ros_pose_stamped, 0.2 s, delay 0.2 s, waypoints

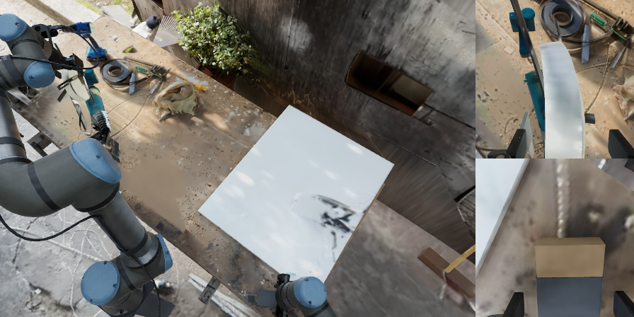R 256 -78 14, -7 16 -98, -91 -42 0, 79. L 479 920 354, 34 19 -92, 66 -74 10, 75. Camera 85 -30 1200, 42 26 -87, 53 -85 0
right_pose: {position: {x: 0.2565, y: -0.0785, z: 0.0141}, orientation: {x: -0.839, y: 0.537, z: 0.075, w: 0.048}}
right_gripper: {position: 0.0790}
left_pose: {position: {x: 0.4787, y: 0.9200, z: 0.3542}, orientation: {x: -0.912, y: -0.358, z: -0.197, w: 0.024}}
left_gripper: {position: 0.0750}

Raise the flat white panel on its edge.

right_pose: {position: {x: 0.2561, y: -0.0829, z: 0.0582}, orientation: {x: -0.840, y: 0.535, z: 0.073, w: 0.049}}
right_gripper: {position: 0.0795}
left_pose: {position: {x: 0.4673, y: 0.9131, z: 0.3850}, orientation: {x: -0.913, y: -0.359, z: -0.194, w: 0.025}}
left_gripper: {position: 0.0747}
